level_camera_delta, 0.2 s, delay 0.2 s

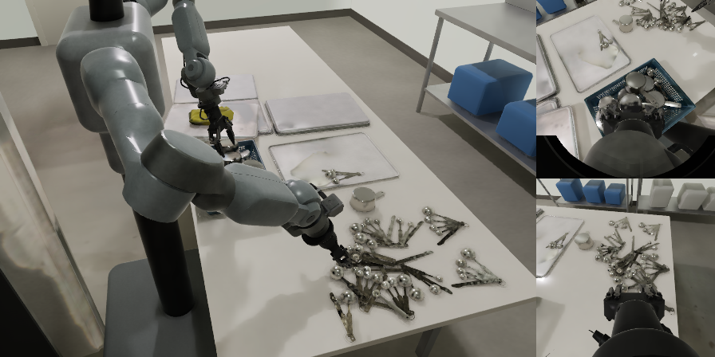R 193 826 693, 45 86 23, 45 0 -89, 50. L -149 792 1170, 30 94 -14, -34 -3 -94, 89. Camera 928, -1 62 78, 100 1 0

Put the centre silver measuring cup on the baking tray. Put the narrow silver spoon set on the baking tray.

R494546440500512501501 L501500500500500500501
